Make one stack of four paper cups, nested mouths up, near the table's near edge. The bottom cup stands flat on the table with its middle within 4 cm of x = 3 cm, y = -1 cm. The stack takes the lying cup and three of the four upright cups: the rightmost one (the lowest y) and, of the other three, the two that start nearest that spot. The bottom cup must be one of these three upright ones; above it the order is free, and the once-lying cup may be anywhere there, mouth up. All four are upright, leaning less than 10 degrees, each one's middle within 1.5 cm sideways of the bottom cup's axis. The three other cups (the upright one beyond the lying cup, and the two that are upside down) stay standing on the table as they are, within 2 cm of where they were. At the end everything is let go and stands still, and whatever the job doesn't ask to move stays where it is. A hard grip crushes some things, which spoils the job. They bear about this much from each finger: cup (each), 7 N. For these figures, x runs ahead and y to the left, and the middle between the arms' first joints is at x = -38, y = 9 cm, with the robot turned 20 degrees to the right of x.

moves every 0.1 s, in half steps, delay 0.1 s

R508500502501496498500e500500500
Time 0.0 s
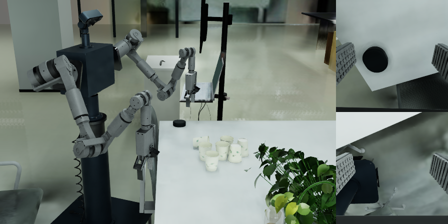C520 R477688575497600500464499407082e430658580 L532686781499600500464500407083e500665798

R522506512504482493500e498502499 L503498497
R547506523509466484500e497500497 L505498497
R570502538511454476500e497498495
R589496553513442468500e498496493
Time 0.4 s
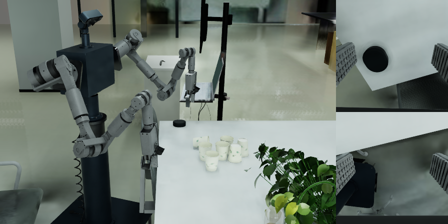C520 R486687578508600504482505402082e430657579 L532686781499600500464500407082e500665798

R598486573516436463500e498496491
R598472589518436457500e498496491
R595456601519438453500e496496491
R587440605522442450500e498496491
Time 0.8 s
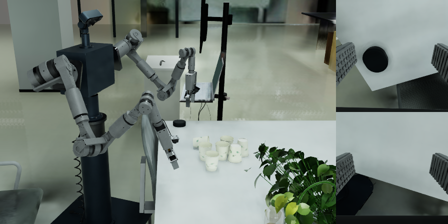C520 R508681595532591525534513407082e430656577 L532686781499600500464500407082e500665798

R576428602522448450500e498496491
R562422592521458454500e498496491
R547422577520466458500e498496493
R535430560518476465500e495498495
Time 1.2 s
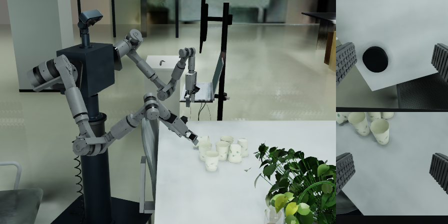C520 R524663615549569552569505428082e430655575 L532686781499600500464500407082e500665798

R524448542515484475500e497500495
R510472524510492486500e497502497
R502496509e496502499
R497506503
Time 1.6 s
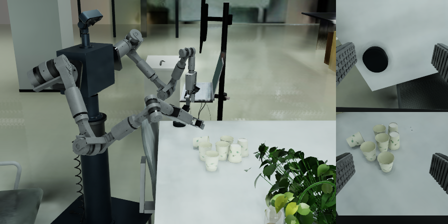C520 R530652623554555563577498436082e430654574 L532686781499600500464500407082e500665798

R495508503
R495508503
R498508501
R498508501
R498506501
R498504501
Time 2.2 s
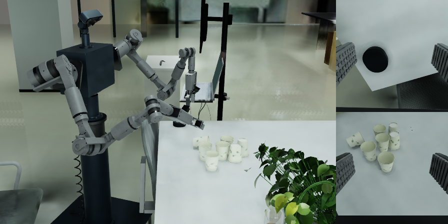C520 R529653623554555563577498436082e429654574 L532686781499600500464500407082e500665798

hold
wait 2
R509514513499500502500e506500508
R532548548502504509500e516508531
R553590600502506515500e527514561
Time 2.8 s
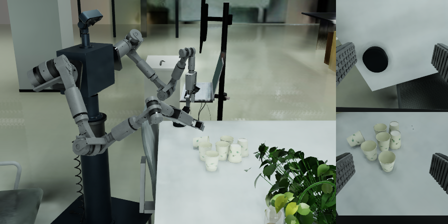C520 R531656625553556563576500435082e430655577 L532686781499600500464500407082e500665798

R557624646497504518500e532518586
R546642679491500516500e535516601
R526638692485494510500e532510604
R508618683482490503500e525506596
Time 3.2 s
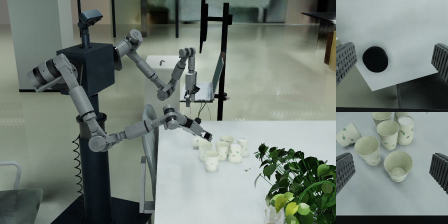C520 R542683655549565559574506433082e436658593 L532686781499600500464500407082e500665798

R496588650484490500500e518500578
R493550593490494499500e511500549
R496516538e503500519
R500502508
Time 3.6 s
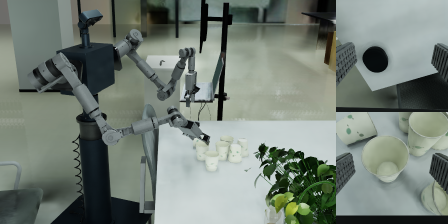C520 R542699681545570555577500436082e439658607 L532686781499600500464500407082e500665798

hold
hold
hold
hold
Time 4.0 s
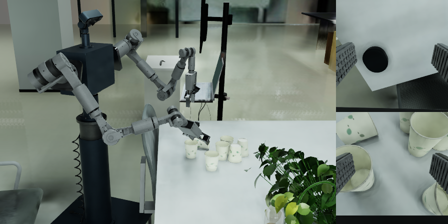C520 R542699682545570555577500436082e440658608 L532686781499600500464500407082e500665798

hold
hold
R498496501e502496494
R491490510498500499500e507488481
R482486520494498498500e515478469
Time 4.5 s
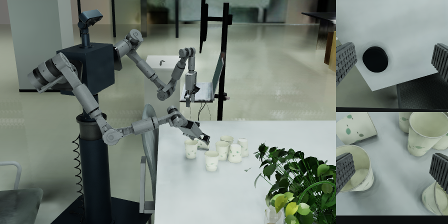C520 R542699682546571554577500436082e440658606 L532686781499600500464500407082e500665798

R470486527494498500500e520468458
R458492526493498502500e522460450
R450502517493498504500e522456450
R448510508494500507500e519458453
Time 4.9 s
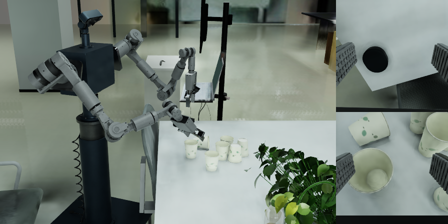C520 R535697687544573552577499436082e444651598 L532686781499600500464500407082e500665798

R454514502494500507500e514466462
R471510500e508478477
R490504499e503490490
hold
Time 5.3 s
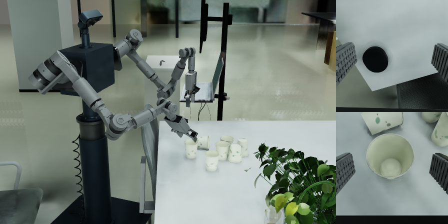C520 R527699688542576549577499436082e446645591 L532686781499600500464500407082e500665798

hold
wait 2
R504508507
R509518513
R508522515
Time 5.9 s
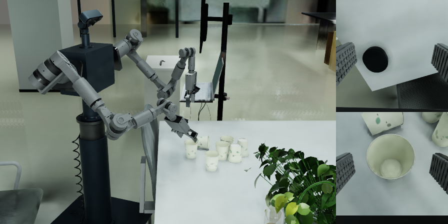C520 R527700689542576550577500436082e446645592 L532686781499600500464500407082e500665798

R507518512
R509518513
R510522515
R510522515
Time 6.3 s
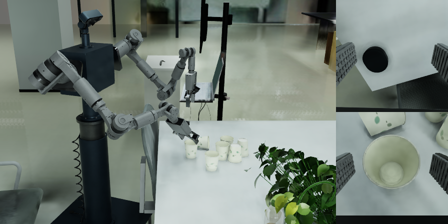C520 R529704692541576550577500436082e447647596 L532686781499600500464500407082e500665798

R510522515
R511520513
R506510508500500500491
R501502502500500500491
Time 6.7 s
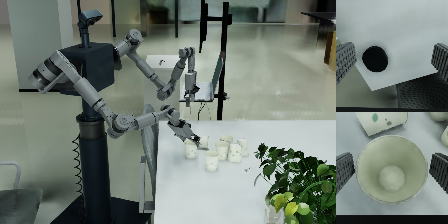C520 R531708695541576550577500436081e447648600 L532686781499600500464500407082e500665798

R500500500500500500492
hold
hold
hold
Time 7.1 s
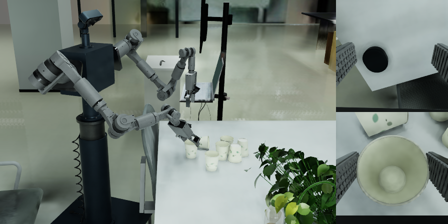C520 R531708695541576550577500436071e447647600 L532686781499600500464500407082e500665798

hold
R500486500
R500472500
R494442500
R486420498499502502500
R469412498498506501500
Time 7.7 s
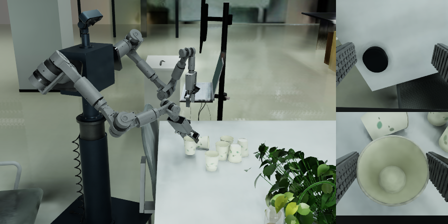C520 R530700695541577549577500436071e449645598 L532686781499600500464500407082e500665798

R455412496498506499500
R473448499
R496486499
hold
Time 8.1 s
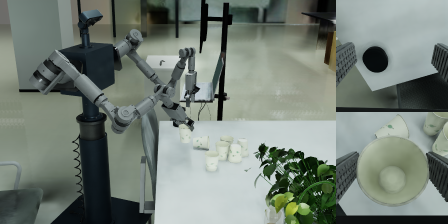C520 R524686695542577548575500434071e451641595 L532686781499600500464500407082e500665798

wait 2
R487522496e482526497
R459568484502494499500e436582493
R435602472503490497500e395618490
R442588470e404596494
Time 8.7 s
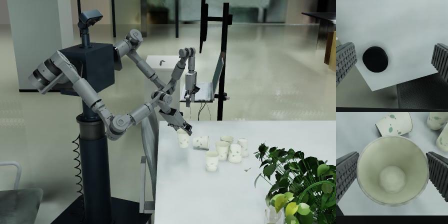C520 R519695692542576549577498436071e444649594 L532686781499600500464500407082e500665798

R471540486e454542500
R494506498
hold
hold
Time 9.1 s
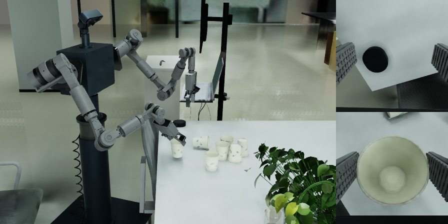C520 R513704689541576550578499437071e433659593 L532686781499600500464500407082e500665798

hold
R500512500
R500524500
R500528500
R500520500
R500508500498500499510
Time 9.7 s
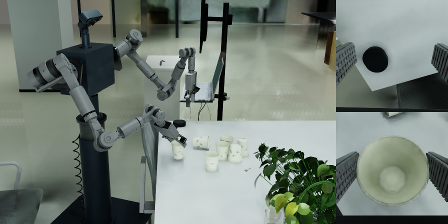C520 R514707689542576550578499437071e432660594 L532686781499600500464500407082e500665798

R500502500499500498510
R499500502500500500508
R498500499500500500505
hold
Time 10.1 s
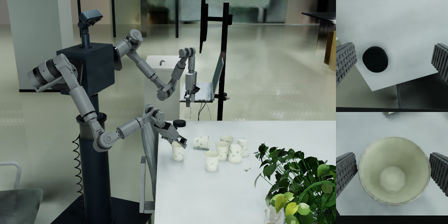C520 R514708689542576550578498437078e432661594 L532686781499600500464500407082e500665798

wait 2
R500486500
R500472500
R502446501
R502426501
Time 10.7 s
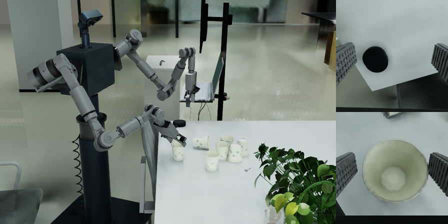C520 R513704689542576549578498437078e433660594 L532686781499600500464500407082e500665798

R502452501
R502486501
hold
hold
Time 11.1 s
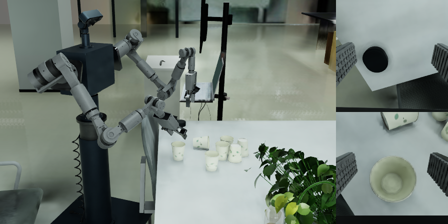C520 R514695690543575550578497437078e436657593 L532686781499600500464500407082e500665798

hold
R550500468502516499500e495506503
R650502386508552492500e487518511
R698514308511576491500e478526513
R642526323507562496500e480522511
R553518419504526499500e490510506
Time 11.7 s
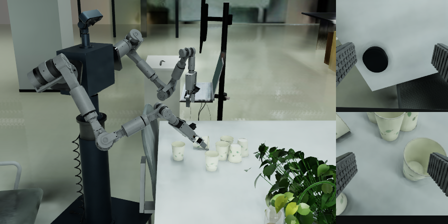C520 R543697663562571534549498413078e434660595 L532686781499600500464500407082e500665798

R508506488
hold
hold
hold
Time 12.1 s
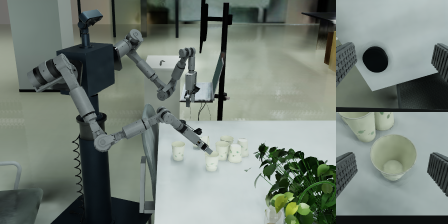C520 R547698657564570530543500410078e433661596 L532686781499600500464500407082e500665798

R508508502
R515516504
R519520507
R519520507
R515516506
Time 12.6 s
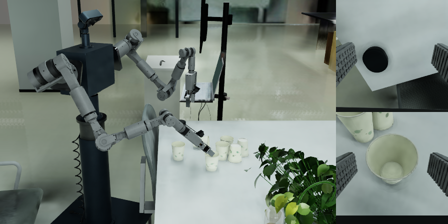C520 R550702657565570530543500410078e434661598 L532686781499600500464500407082e500665798

R515516506
R516518509
R516520509
R518518509
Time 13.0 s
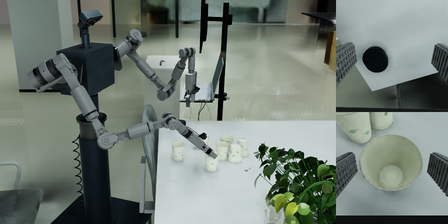C520 R553706659565570530543500410078e436660600 L532686781499600500464500407082e500665798

R516516509
R509508507498500499494
R501502502498500499494
R500500500500500500494
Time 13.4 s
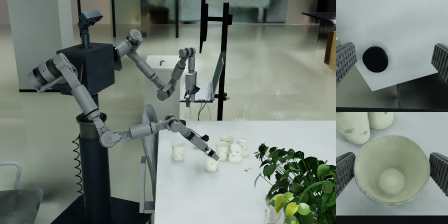C520 R556709660564570530543499410076e437659603 L532686781499600500464500407082e500665798

hold
hold
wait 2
R500486500
R500472500
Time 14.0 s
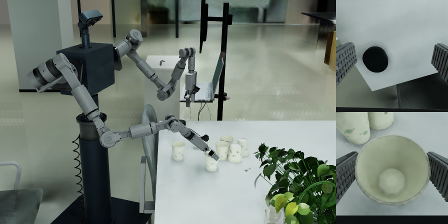C520 R556708660564571530543499410071e437659602 L532686781499600500464500407082e500665798

R496444507500496500500
R491422512500492500500
R483410524501486498500
R472410536502482499500
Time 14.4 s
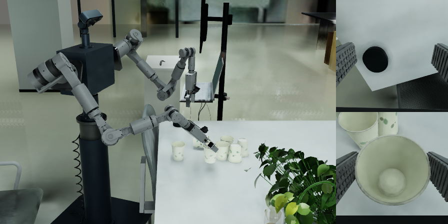C520 R553696663562571533547499412071e440656600 L532686781499600500464500407082e500665798

R463410546502480499500
R457412550501480498500
R475450530501488498500
R496484507
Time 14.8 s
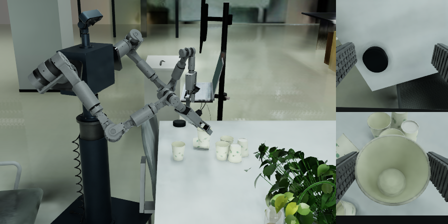C520 R546678672558570542559500419071e444651598 L532686781499600500464500407082e500665798

hold
hold
hold
R487500511499494498500e496500491
R449504542497480495500e492494469
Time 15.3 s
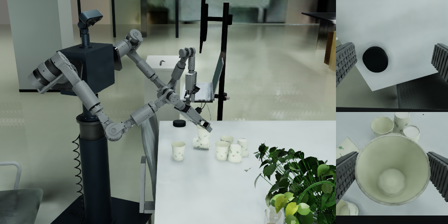C520 R545677673558569543560500420071e444650596 L532686781499600500464500407082e500665798

R400514568496464493500e489486443
R364530573495454496500e484482431
R357538558497458503500e485480436
R398530532499474504500e489484456
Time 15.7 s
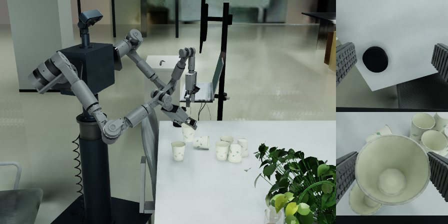C520 R523681686547569556579496438071e442648587 L532686781499600500464500407082e500665798

R456514509498490501500e495494482
R492502500
hold
hold
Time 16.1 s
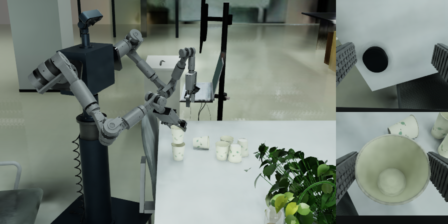C520 R513685689541570558584497445071e440647582 L532686781499600500464500407082e500665798

hold
R500512500
R500524500
R500530500
R498530499
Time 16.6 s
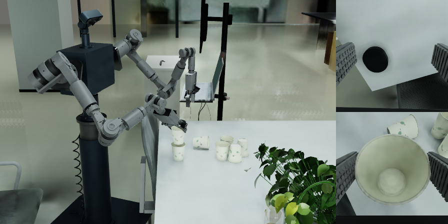C520 R514687689541570559584497445071e440648582 L532686781499600500464500407082e500665798

R498530499
R500524500
R500522500
R498526499
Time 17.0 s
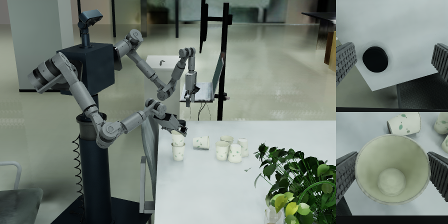C520 R514692689541570559583497445071e438650583 L532686781499600500464500407082e500665798

R498530499
R500530500
R500530500
R498522499
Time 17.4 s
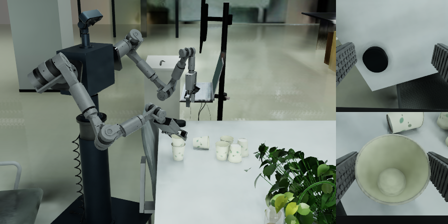C520 R514698689541570559583497445071e436653584 L532686781499600500464500407082e500665798

R498510499501500502510
R500502500501500502510
R500500500500500500509
R500500500500500500505
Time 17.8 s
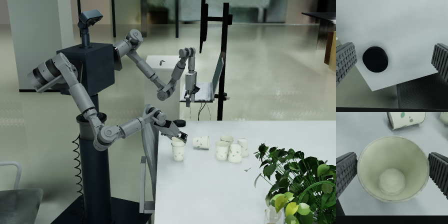C520 R514700689541570559583498445077e435654584 L532686781499600500464500407082e500665798

hold
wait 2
R500486500
R500472500
R501446502
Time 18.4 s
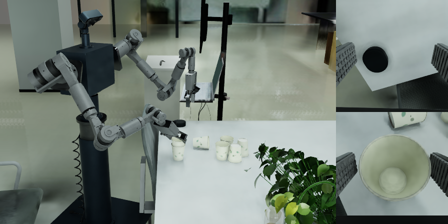C520 R513699689540570559584498445078e435653584 L532686781499600500464500407082e500665798

R500426500
R502450501
R502486501
hold
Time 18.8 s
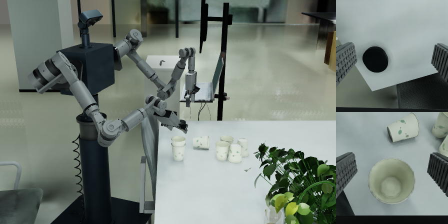C520 R514688689541570559584497445078e439648583 L532686781499600500464500407082e500665798

hold
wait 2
R521500500501504498500e502502507
R571500497504518495500e509508529
R626504495506536493500e516514556
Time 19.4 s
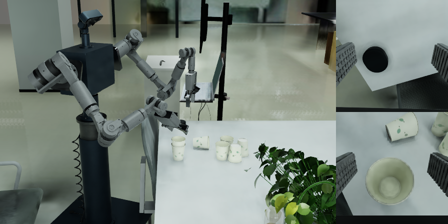C520 R517689689543569558582497442078e440649585 L532686781499600500464500407082e500665798

R656510491508546492500e520518578
R655520487510546494500e521516591
R635532485507544496500e518514594
R604540491504538499500e513508589
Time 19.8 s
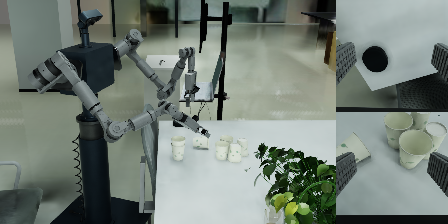C520 R549692685564564544558498419078e443652600 L532686781499600500464500407082e500665798

R566538500504526501500e509504573
R534524503504516501500e502504544
R512510503502506501500e502502517
hold
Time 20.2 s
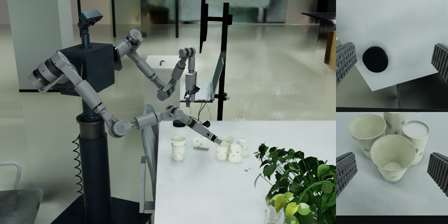C520 R562698684570563533543500410078e445653613 L532686781499600500464500407082e500665798

hold
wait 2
R509506505
R519512507
R523514508
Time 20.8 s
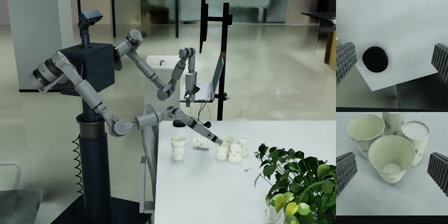C520 R564700684571563533543499410078e446653614 L532686781499600500464500407082e500665798

R523514508
R515508506e518478501
R513512506e518478501
R519514505
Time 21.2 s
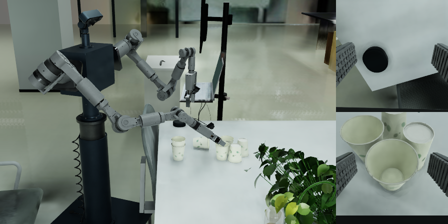C520 R568702686571562533543500410078e449649617 L532686781499600500464500407082e500665798

R519518505
R518518511
R518516509
R509508507500500500494
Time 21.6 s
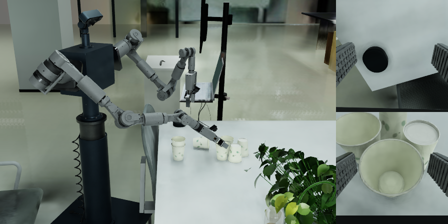C520 R572706687571563533543499410078e451646620 L532686781499600500464500407082e500665798

R501500502500500500494e507490498
R500500500500500500494e505492495
hold
hold
